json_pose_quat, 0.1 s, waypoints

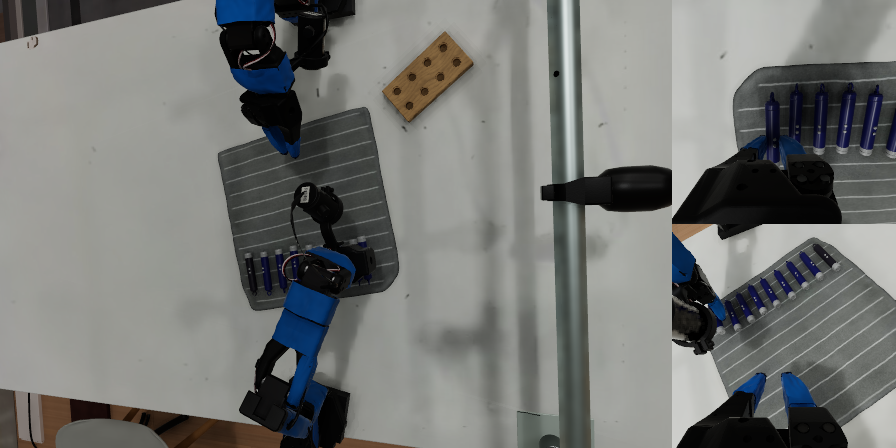R 12 -84 112, 2 69 -72, 92 -29 -26, 14. L -69 68 35, -1 -4 -100, 98 18 -2, 12. Camera -263 -25 665, 34 7 -94, -94 -1 -34
{"right": {"position": [0.012, -0.084, 0.112], "rotation": [0.307, -0.776, -0.509, -0.211], "gripper": 0.014}, "left": {"position": [-0.069, 0.068, 0.035], "rotation": [0.007, 0.639, 0.769, -0.018], "gripper": 0.012}}

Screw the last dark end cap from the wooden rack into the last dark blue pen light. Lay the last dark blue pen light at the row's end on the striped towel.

{"right": {"position": [0.010, -0.086, 0.113], "rotation": [0.302, -0.778, -0.510, -0.208]}, "left": {"position": [-0.069, 0.072, 0.029], "rotation": [0.009, 0.641, 0.767, -0.022], "gripper": 0.000}}
